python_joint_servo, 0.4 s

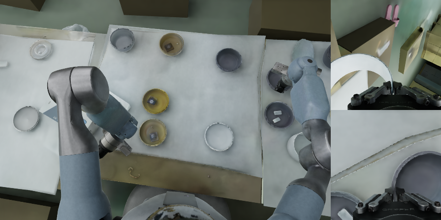R joints 5 57 -39 32 -11 -20 -62, 649 -443 40, 15 -8 -99, 90 -41 17, 8. L joints 134 78 -34 -105 -44 32 67, 132 425 169, -65 65 -39, -56 -7 83, 6. Camera 142 13 1132, 30 8 -95, 11 -99 -5
right.servo_j([0.092, 0.988, -0.679, 0.561, -0.184, -0.351, -1.079])
right.gripper.move(0.008)
left.servo_j([2.333, 1.362, -0.596, -1.838, -0.774, 0.552, 1.173])
left.gripper.move(0.006)

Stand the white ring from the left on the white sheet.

right.servo_j([0.085, 0.999, -0.679, 0.547, -0.183, -0.339, -1.068])
right.gripper.move(0.028)
left.gripper.move(0.000)
